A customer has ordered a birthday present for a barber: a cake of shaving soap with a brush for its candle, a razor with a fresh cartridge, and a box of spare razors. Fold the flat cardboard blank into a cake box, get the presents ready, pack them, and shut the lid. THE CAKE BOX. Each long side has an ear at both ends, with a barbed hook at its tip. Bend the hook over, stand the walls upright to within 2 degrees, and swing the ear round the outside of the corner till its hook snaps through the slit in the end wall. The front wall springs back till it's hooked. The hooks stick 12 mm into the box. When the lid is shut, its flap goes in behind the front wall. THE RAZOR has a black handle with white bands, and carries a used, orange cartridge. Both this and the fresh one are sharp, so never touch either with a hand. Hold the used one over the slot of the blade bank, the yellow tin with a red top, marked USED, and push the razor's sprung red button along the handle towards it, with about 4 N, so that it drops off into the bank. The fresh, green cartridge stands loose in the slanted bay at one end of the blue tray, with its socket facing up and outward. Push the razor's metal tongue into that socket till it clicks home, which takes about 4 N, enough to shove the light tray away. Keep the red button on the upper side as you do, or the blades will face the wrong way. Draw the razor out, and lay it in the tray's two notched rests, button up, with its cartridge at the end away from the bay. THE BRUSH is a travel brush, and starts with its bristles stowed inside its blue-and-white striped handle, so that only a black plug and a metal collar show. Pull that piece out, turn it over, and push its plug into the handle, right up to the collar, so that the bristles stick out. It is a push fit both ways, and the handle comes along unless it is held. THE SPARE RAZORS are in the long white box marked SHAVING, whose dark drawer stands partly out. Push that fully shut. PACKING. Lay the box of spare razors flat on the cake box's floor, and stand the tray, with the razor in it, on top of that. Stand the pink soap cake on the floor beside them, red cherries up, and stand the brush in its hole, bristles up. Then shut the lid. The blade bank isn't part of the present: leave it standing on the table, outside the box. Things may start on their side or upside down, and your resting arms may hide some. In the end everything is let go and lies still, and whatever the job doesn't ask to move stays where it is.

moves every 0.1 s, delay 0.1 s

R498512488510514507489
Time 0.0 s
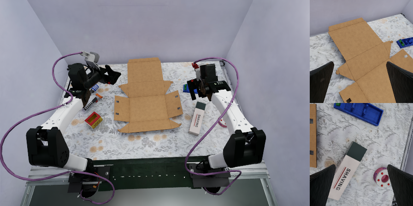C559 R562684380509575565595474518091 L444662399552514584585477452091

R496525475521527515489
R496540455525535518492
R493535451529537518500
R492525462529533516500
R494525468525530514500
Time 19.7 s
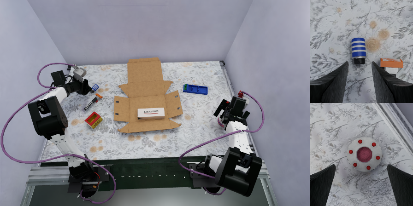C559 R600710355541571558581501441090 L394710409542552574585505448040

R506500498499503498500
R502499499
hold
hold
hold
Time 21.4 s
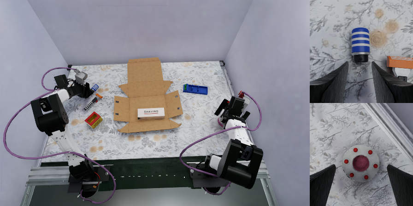C559 R603714357545569556578500437090 L392721410541556572587499451040

R502528505501499500500 L503506505
R500520505501499500500 L503503505
R500514504 L504501505
R500506504 L504500504
R500503503 L504499504
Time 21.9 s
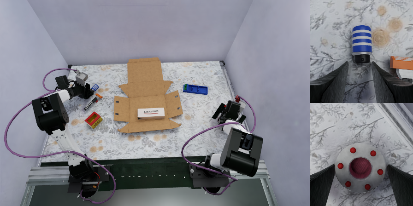C559 R603725357545571555578499437090 L392723410541556572587499452040

R500501503 L504500503
R499501502 L504500503
R499502500 L504500503
R498502500 L503499502
R498502500 L502499502
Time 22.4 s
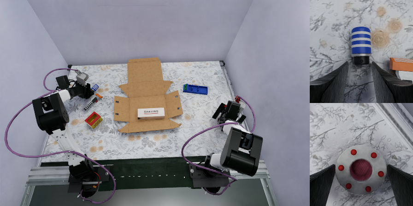C559 R603725358545569556578499437090 L393724410541556572587499451040

R498502500 L500498502
L499498501
L499498501
L499498501
L499498501
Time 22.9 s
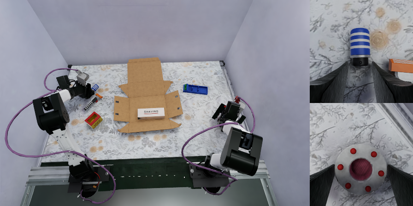C559 R603725357545570556578500438090 L393724411541556572587499451040

L499498501
L499498501
L499498501
hold
hold
L499498501
hold
L499498501
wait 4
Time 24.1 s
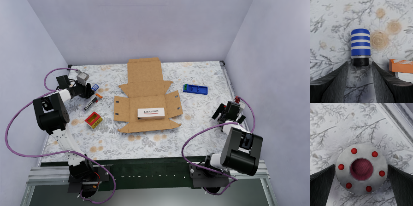C559 R602725358544570556578500438090 L393723411541556572587500451040

hold
hold
R501499501499500500460 L501501501500500500460
R501500500499500500460 L501501502500500500460
R497490493495500502460 L501501502500500500474
R494480486492500503460 L501501502500500500475
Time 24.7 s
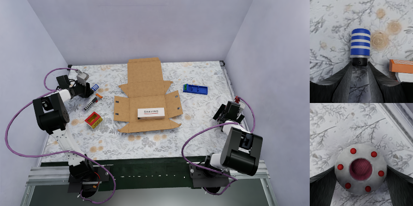C559 R602725358544570556578500438078 L393723411541556572587500451026

R493457490493498503460 L502490500501500500475
R494435499497497501460 L502479499503500501490
R478432525502486499490 L502467495501499500490
R460442543504476498490 L502456491500497500490
R438465551501466499490 L513442482490488496490
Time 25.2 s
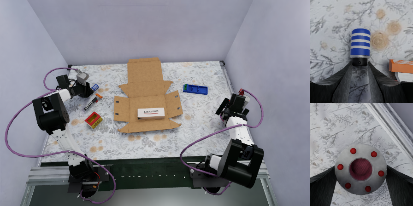C559 R600708360542571557581499441078 L393722411541557572587499451026

R429480551498462500490 L522434474480480493490
R429485550498462500490 L539441466470472490490
R429483550500462499490 L552455458463468488490
R426483547502461499490 L559474449457465486490
R422484545503461499490 L558486443453463485490
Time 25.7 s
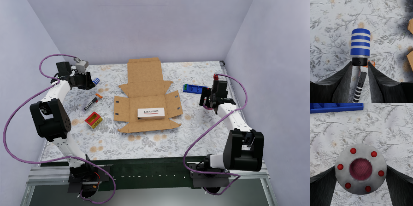C559 R574705378512573567599499483078 L405700406531568566595483473026

R419487538504462500490 L556488442452461485490
R416488535505462501490 L555485443452461485490
R414490529506463501490 L554488447452460486490
R412489527507464502490 L554495448451461486490
R410491524508464502490 L556501448449461486490
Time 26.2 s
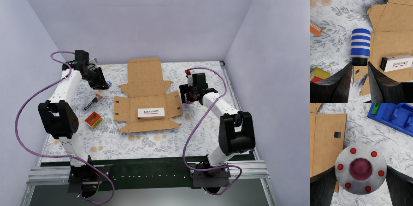C559 R547707387484576564597500524078 L427691395527586543592463516026

R409492521508465503490 L557499447450462485490
R409494520509466503490 L560495451451462485490
R409495519509466504490 L563492453453463483490
R423501517509472504490 L564492456454464483490
R437507516508477504490 L564495457454465483490
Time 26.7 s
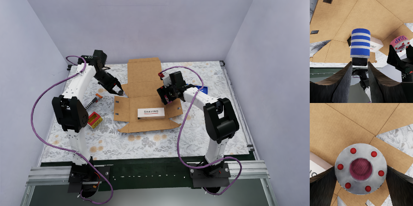C559 R512713391457575551577500564078 L452690382536593507563470571026

R457506512507484504490 L553506463460472486490
R468502511506488504490 L542519467466478488490
R477491510507492504490 L527524471473485493490
R480481511508494505490 L518520477481490495490
R482478511508495505490 L512507486489494496490
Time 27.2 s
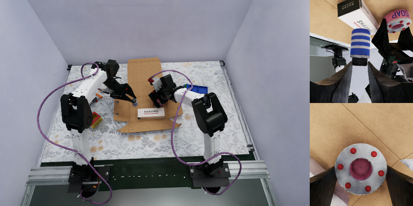C559 R502722392451575543567501575078 L468695372549586485538494592026

R483478510507496505490 L508502489493497497490
R485479509506496504490 L504498490494498497490
R485480508505496504490 L503498489495499498490
R486482507505496504490 L502498488495500498490
R491487504503497503490 L502499487495500498490
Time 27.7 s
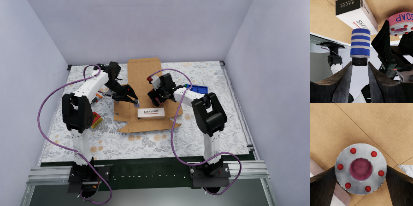C559 R499719394448572545565499576078 L470696372552584485534496594026

R496494501 L502498488495500499490
R500497500 L501497491496500499490
R501498501 L501494494
R502499500 L500494495
R502499500 L499495496
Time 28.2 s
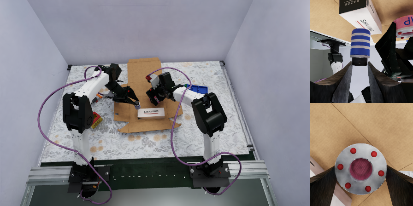C559 R497717394445570545563499578078 L471697370553582481534500594026

R502499500 L499496497
R502499500 L499499498
hold
hold
hold
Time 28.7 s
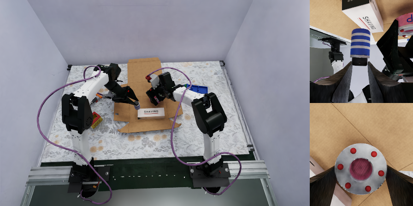C559 R497717394445570545563499578078 L471696369553582481534500594026

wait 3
R501505499501501500490
R500511499
R501517498
R502523497
R503527495
R504528494
R503525495498501498490
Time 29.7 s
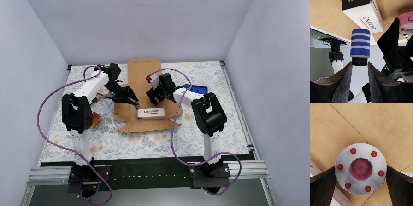C559 R497718395444569547563498578078 L471696369553582480534501594026

R503524495497501498490
R504524494497501498490
R504525494497501498490
R504525494497501498490
R504525493496501498490
R504523493496501497490
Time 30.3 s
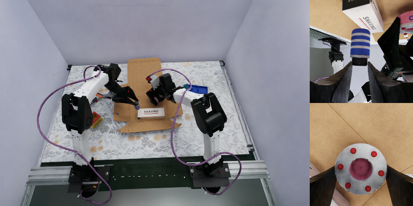C559 R496719395444568547563498578078 L471696369553582480534501594026

R503516495497501498490
R501505498
hold
hold
hold
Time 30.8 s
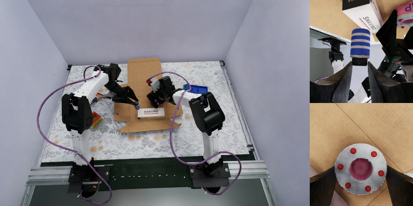C559 R497724394445570546563499578078 L471696369553582480534501594026

hold
R500500498499500500514
R500500498499500500514
R500500498499500500513
hold
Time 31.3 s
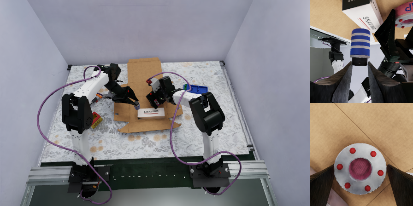C559 R498724394446570546564498577090 L471696369553582480534501594026

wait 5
R500486498501500500500
R501473497503500501500
R502458495504499502500
R503444494505499502500
R497424494507495506500 L525503502500499501490
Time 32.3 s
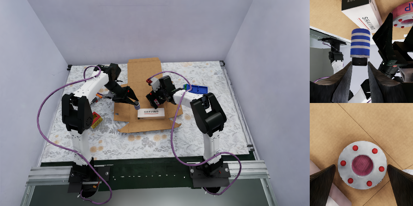C559 R498720392445570546564499577090 L471696369553582481534500594026

R492411493507491510500 L550506503499497502490
R489411485513479520500 L562512502500498501490
R489414477520469529500 L562517504501499500490
R497441462522462533500 L537521508
R505467456521460534500 L516522513501496500490
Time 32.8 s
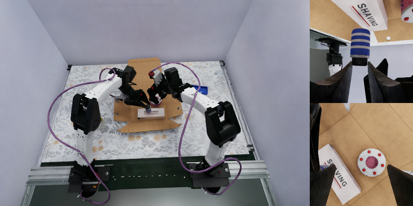C559 R496695385427554542550502586090 L489700365551583477538502593026

R506496454521459533500 L503518514501496500490
R504510452522458532500 L499519510500497501490
R502522468520470524500 L497516506498497501490
R502532486517481517500 L497512506498497501490
R501530495512489510500 L497508506
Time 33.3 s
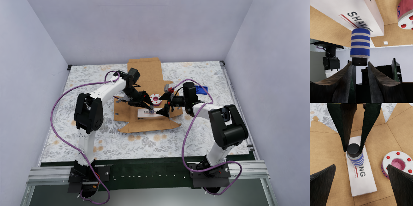C559 R500703369403522514516504599090 L491705367551583479536501593026

R502525498507493506500 L498507506
R502508499505495504500 L497507506
R503498502505497504500 L497507505
R503496503504498503500 L497506505
R504498503503499502500 L498504503
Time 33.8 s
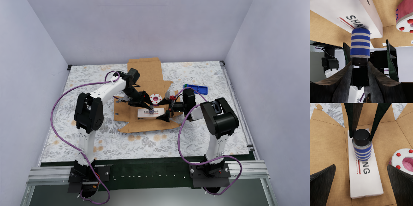C559 R500711367402515508508500600090 L491706368552583480535501594026

R504501502 L499501501
R504502502 L501499500
R504502501
R503502501
hold
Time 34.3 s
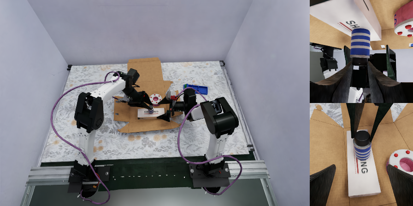C559 R500711367401514508508499600090 L490707368551583479534502594026

hold
hold
hold
R500500500500500500462
R500500500500500500462
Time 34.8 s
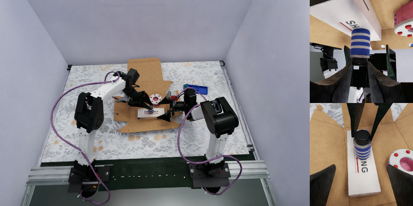C559 R501711367401514507507499600090 L490707368551583479534502594026

R500500500500500500472
hold
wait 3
R494502503
R487504505501501500500
R480506506
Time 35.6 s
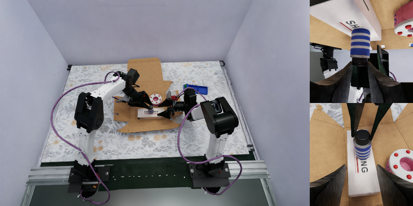C559 R501712367401514507507499600053 L490707368551583479534502594026

R473505507
R470500508
R471496510502502501500
R477495511
R482496511
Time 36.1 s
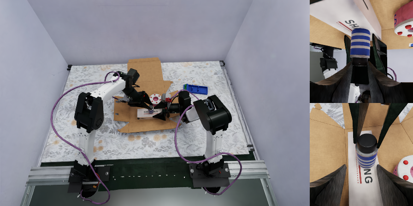C559 R493715366401514506506499600053 L490707368551583479534502594026

R488496510
R490496509
R492496509
R492495509
R493495508
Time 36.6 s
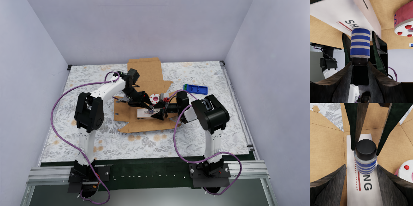C559 R491715367401513506506500600053 L490707368551583479534502594026

R493495508
R494496507
R496497505
R499499502
hold
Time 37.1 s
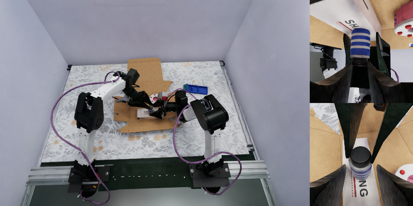C559 R489714369401513508508499600053 L490707368551583479534502594026

hold
hold
R500500499500499500460
R500500499500499500460
R500500499500499500460
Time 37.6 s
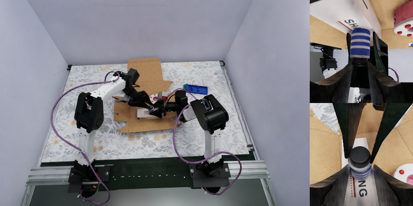C559 R489714369401513509509499600037 L490707369552583480534502594026

R500500499500499500468
R500500499500499500468
R500500499500499500468
hold
hold
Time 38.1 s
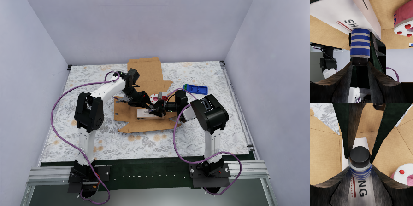C559 R489714369401514509509499600033 L490707369551583480534502594026

R502504497499500499490
R504507496497500499490
R504507496497500499490 L499496499
R504507496497500499490 L499492499
R504507496497500499490 L499488498
R504507496 L499484497499500501490
R504507496 L499478497
R503505497 L498473496
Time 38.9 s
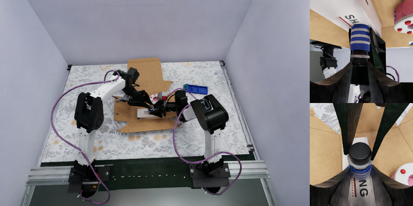C559 R489715369401514508508500600033 L490705368551583479534503594026

R500501498500500500490 L498473498
R498497499502499500490 L498474498
R498497499 L499478499501500500490
R499497500 L499484498
R500497500 L498492496
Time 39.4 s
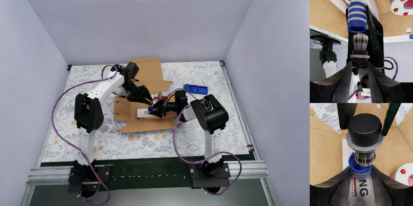C559 R489715369401514508508500600033 L491696370552583481534501594026

R500497501 L497495496
R500498501 L497498496
R500498501 L497500497
R500498501 L498500497
R500498501 L498500497
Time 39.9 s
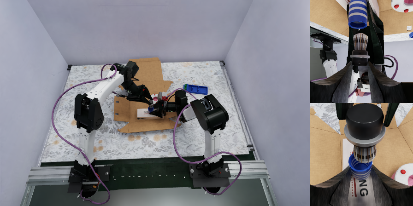C559 R489715369401514508508499600033 L491694369552583480534501594026

R500498501 L498500498
R500498501 L498500498
R500498501
R500498500
R500498501
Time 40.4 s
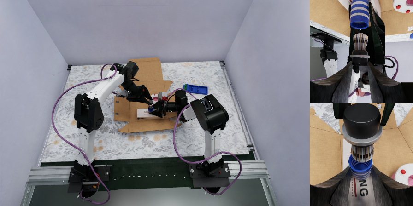C559 R489715369401514508508499600033 L491694369551583479534502594026

R500498501
R500498501
R499498501
R499498501
R499498501
R499498501
R499498501
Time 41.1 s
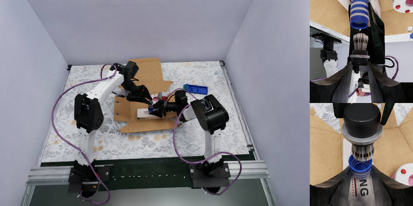C559 R489715369401514508508500600032 L490694369551584480534502594026

R499498501
R500498501
R500498501
R500498501
R500498501
R500498501
R499498501
R500498501501501501528 L498489505510505496490
R500498501501501501528 L496478509521509493490
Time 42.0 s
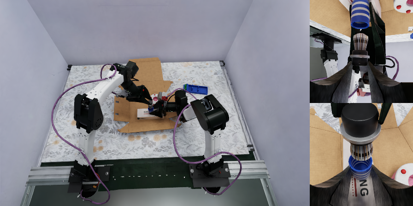C559 R489715369401514508508500600032 L490694368551584480534502594026

R510497498500500500527 L499473514537517490490
R521495494498498500500 L503472521550523487490
R531492492493500500500 L508477524556527487490
R539492490487501500500 L512483527559529488490
R532489492470504501500 L514488528559529489490
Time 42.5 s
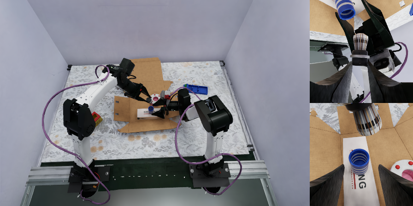C559 R494711370401514510510500600059 L489686369557582501550464579026

R522486492455507502500 L515488528560529489490
R512483494445509503500 L517483525561530489490
R507477500443510504500 L519478524562530488490
R506473505443512504500 L519475522562530487490
R507473508443513504500 L519474520561531486490
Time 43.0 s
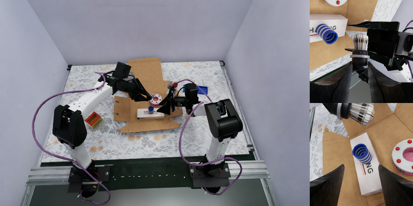C559 R501703370402518513520543588059 L489685373567569526564428527026

R508475508442514503500 L518477516554528487490
R507475508442515503500 L517478515548526488490
R507475508442515503500 L513481512537519490490
R508474508443515503500 L510483510528514492490
R508472510445515503500 L509484507520510493490
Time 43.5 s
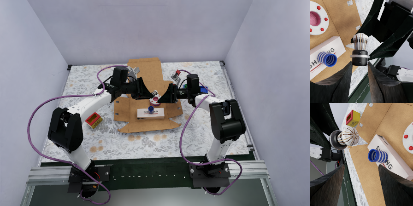C559 R503694373404524516529583548059 L492685374579551533559422478026

R508472511446515503500 L507484507515507494490
R507474510452513503500 L507484507512505494490
R507478510458512502500 L506485507510504495490
R505485509469508502500 L505486507509503495490
R505491509478506501500 L505487507509503495490
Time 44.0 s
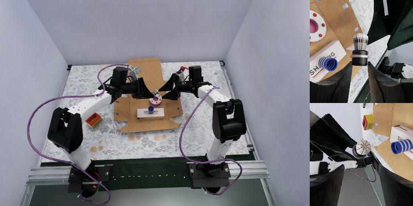C559 R505682377407531517530595490059 L493684374583546532556424466026

R504498507485504501500 L504488507508502496490
R503503506490502500500 L503490506506501497490
R503506505493501500500 L502494504504501498490
R502506506495501500500 L501496503
R502506506496501500500 L500498502
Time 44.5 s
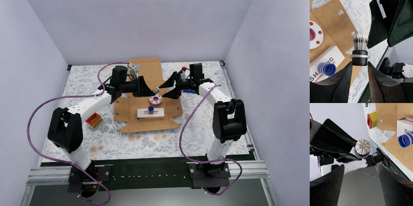C559 R505679378407533516529593476059 L495681376585541533552425460026

R502505506497501500500
R502505506
R502504504
R501502502
hold
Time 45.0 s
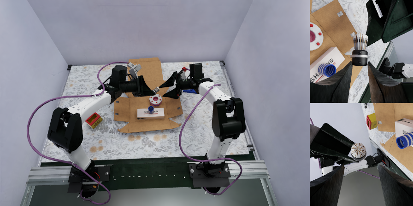C559 R506680379407534516529592473059 L495680376585540533552425459026

hold
hold
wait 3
R493497501501500501485
R487496502501501501485
R482498503502501501488
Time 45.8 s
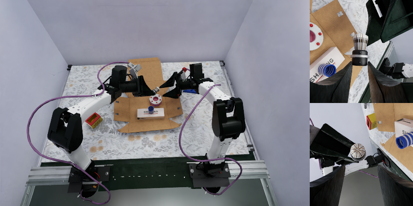C559 R506680380407534516529592472051 L495680376585540533552425459026

R477501504
R476505502
R478509502
R483511502
R487511502500501499500
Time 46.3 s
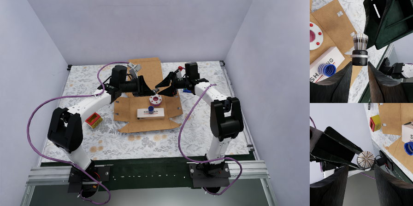C559 R500679381407533517528593474045 L495680376585540533552425459026

R491511500
R494510499
R495509499
R496508498
R496508498
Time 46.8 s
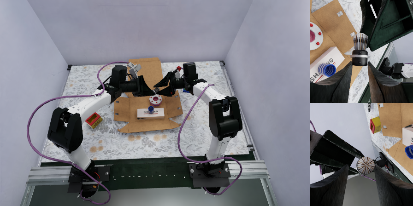C559 R498680381407533518528592474045 L495680376585540533552425459026

R496508498
R496508497
R497508497
R499507497
R500504499
